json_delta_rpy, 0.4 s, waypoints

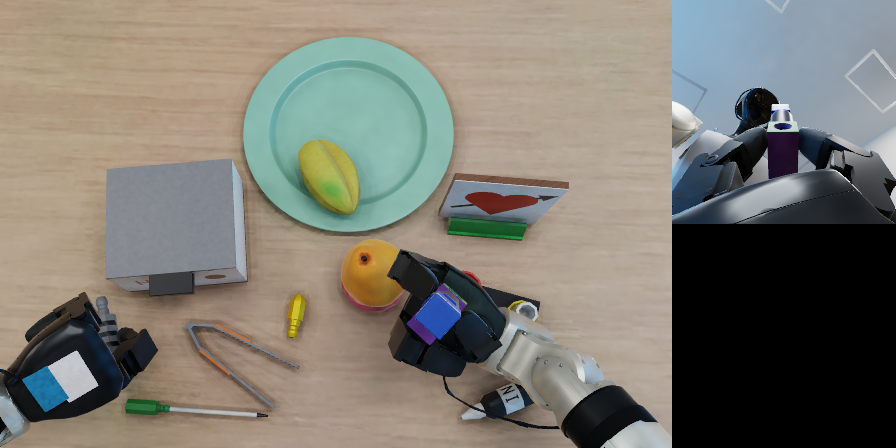R 220 -64 216, -17 21 96, 71 71 -3, 23, tips -7 65 133, -8 96 127, -46 39 61. L 218 259 48, 49 8 -87, 18 -98 0, 21, tips 2 71 124, 3 99 129, 44 45 57. Camera 145 10 728, 27 1 -96, -1 -100 -2

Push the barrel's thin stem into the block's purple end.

{"right": {"position": {"x": 0.0, "y": 0.1, "z": -0.1}, "grip": 0.02, "thumb": {"thumb_x": 0.0, "thumb_y": 0.4, "thumb_z": -0.2}, "index": {"index_x": -0.1, "index_y": 0.5, "index_z": 0.1}}, "left": {"position": {"x": -20.8, "y": -86.3, "z": 85.9}, "rotation": {"roll": -17.7, "pitch": -3.7, "yaw": -17.9}, "grip": 0.02, "index": {"index_x": 0.0, "index_y": 0.2, "index_z": 0.0}}}
